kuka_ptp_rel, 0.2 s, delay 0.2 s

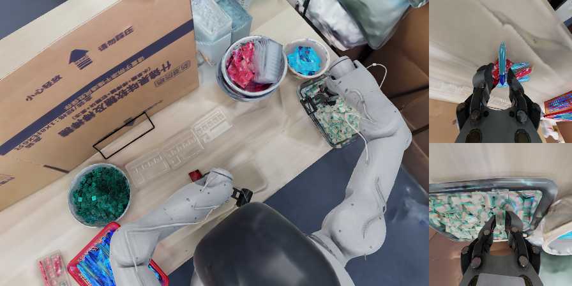R joints 1 -24 -43 -46 -83 -48 -23, 338 -642 46, 0 0 -100, 98 -17 0, 19. L joints 6 -95 25 -80 49 -48 -45, 286 -70 53, 0 -1 -100, -53 85 -1, 26. Camera 191 10 1306, 20 -15 -97, -59 -80 0

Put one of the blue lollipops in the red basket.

R: GRIP(0.0)
L: PTP_REL {A1 -1.43, A2 -1.28, A3 2.33, A4 0.63, A5 -0.48, A6 1.25, A7 2.10}
L: GRIP(26.0)
